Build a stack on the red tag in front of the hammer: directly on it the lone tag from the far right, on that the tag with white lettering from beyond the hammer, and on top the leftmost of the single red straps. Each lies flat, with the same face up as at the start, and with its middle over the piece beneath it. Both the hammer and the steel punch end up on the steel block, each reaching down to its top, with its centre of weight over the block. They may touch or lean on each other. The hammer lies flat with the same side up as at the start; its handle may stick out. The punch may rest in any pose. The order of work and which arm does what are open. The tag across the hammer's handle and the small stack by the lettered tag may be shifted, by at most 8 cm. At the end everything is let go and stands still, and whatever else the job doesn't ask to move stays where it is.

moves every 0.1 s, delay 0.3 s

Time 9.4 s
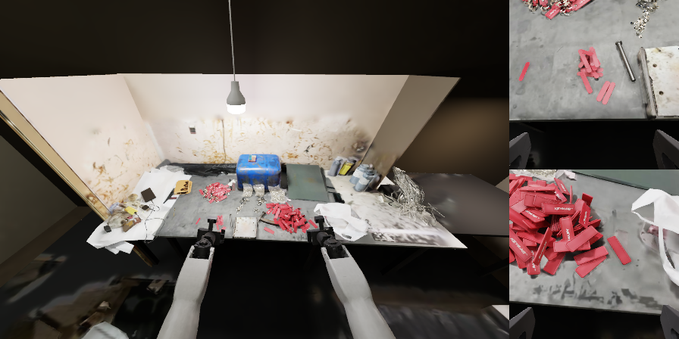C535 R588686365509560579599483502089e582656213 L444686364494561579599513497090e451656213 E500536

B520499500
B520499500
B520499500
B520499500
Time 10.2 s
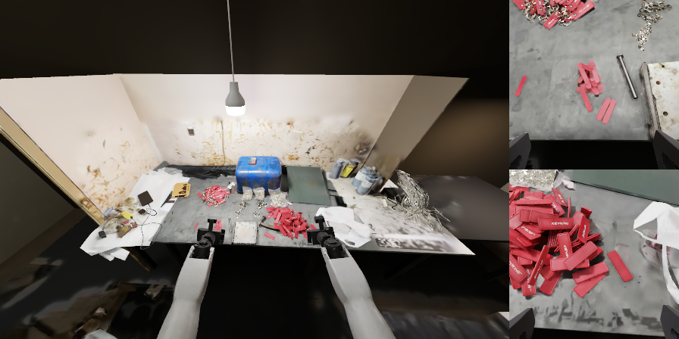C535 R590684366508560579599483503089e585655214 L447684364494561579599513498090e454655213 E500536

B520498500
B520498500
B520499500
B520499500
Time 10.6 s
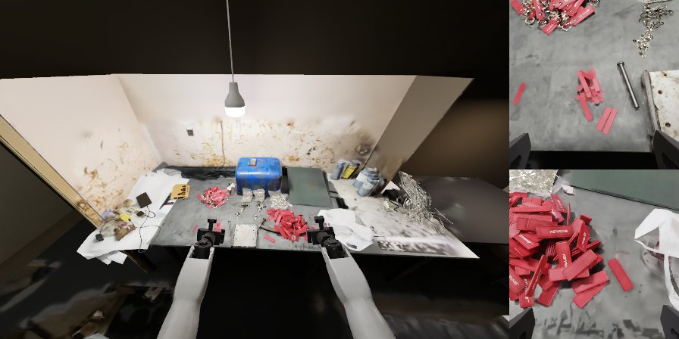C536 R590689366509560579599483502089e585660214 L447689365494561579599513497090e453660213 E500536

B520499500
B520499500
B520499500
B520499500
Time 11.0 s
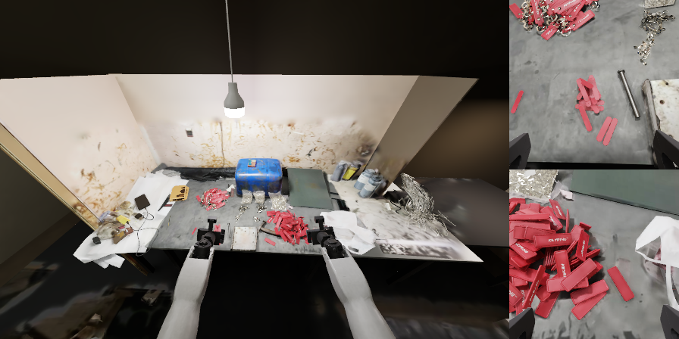C536 R587688364509560579599483502089e581658212 L443688364494561579599513497090e449658212 E500536

B520499500
B520499500
B520499500
B520498500
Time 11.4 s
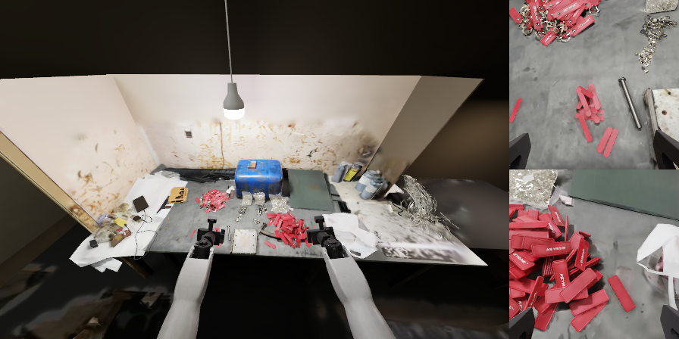C536 R588685368508560579599483503089e583656216 L445685366494561579599513498090e452656215 E500536

B520498500
B520498500
B520499500
B520499500
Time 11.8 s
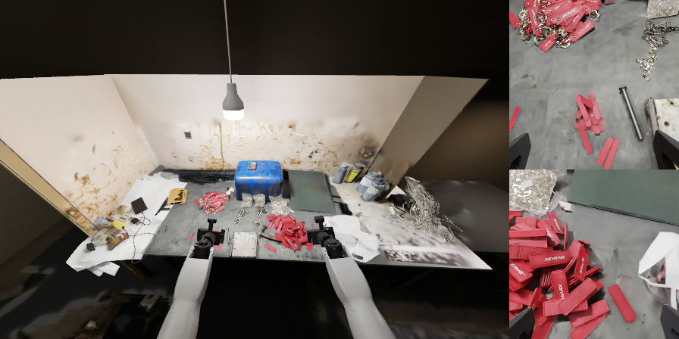C536 R587686365509560579599483502089e582657213 L444687364494561579599513497090e450657213 E500535

B520499500
B520499500
B520499500
B520499500
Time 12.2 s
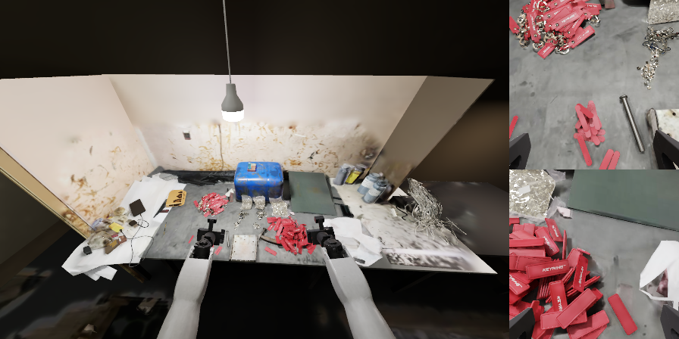C535 R582683368509560579599483502089e577653217 L439683367494561579599513497090e445653216 E500535

B520499500
B520499500
B520499500
B520498500
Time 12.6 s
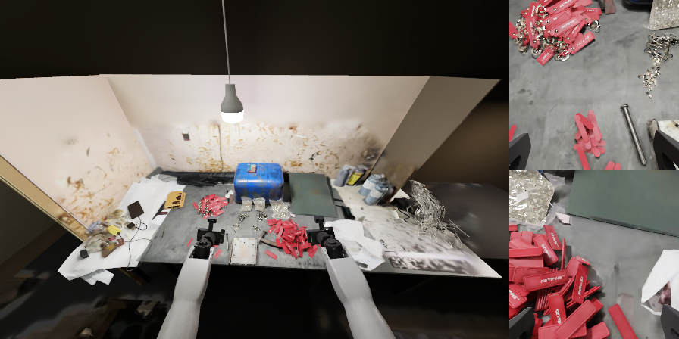C536 R586688364508560579599483503089e581658212 L443688363494561579599513498090e450659211 E500535

B520498500
B520498500
B520499500
B520499500
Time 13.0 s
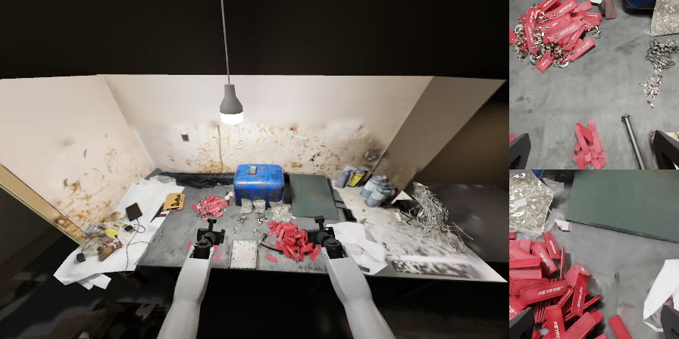C536 R586686366509560579599483502089e580657214 L443686366494561579599513497090e448657214 E500535

B520499500
B520499500
B520499500
B520499500
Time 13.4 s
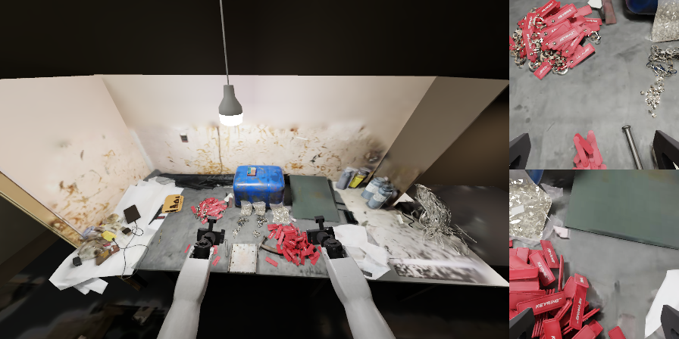C535 R589687364508560579599483503089e584657212 L446687362494561579599513498090e453657211 E500535

B520499500
B520499500
B520499500
B521498500
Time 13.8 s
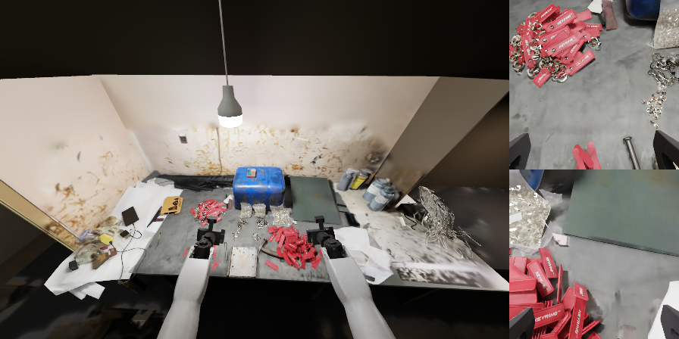C536 R589684363509560579599483502089e583654211 L446684362494561579599513497090e452654211 E500535

B521498500
B521498500
B520499500
B520499500
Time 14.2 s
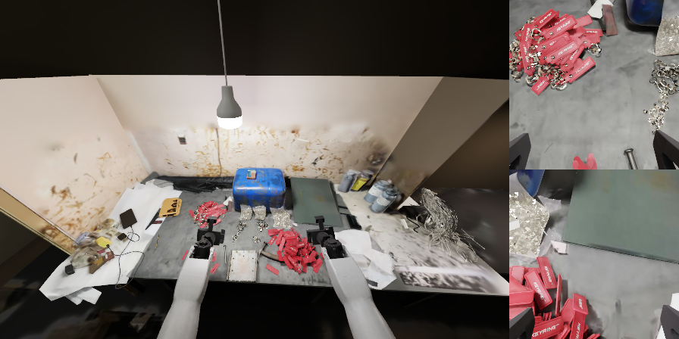C535 R590688367509560579599483502089e584658215 L447688367494561579599513497090e453658215 E500535

B520499500
B520499500
B520499500
B520499500
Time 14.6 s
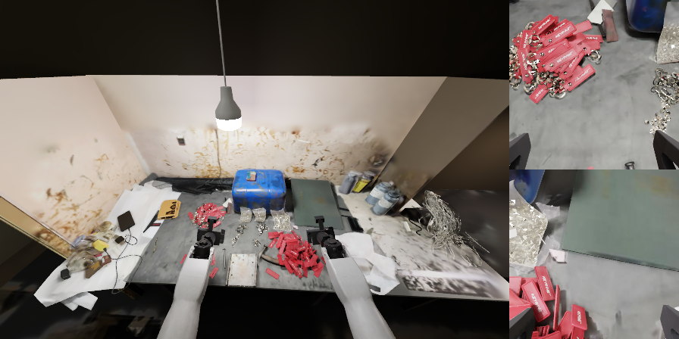C536 R588689367508560579598483503089e584659216 L444689365493561579599513498090e452659214 E500535

B520499500
B520499500
B520498500
B520498500
